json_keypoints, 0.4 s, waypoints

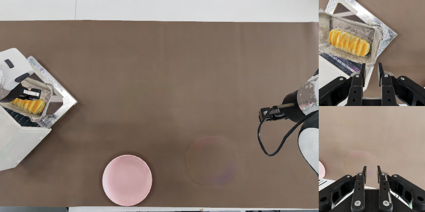R 485 -315 275, -15 11 -98, 10 -99 -12, 26. L 548 398 270, -2 19 -98, -13 -97 -18, 24. Camera 451 -3 874, 11 1 -99, 0 -100 0
{"right": {"points": [502.9, -328.5, 392.6, 482.6, -292.8, 277.5, 487.3, -338.2, 271.8]}, "left": {"points": [550.8, 375.3, 387.7, 545.3, 376.5, 265.9, 551.1, 419.5, 274.0]}}

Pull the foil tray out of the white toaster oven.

{"right": {"points": [415.5, -217.1, 306.4, 394.7, -158.4, 201.3, 402.6, -201.1, 186.0]}, "left": {"points": [510.0, 328.3, 282.9, 522.7, 365.6, 167.5, 535.0, 402.1, 189.1]}}
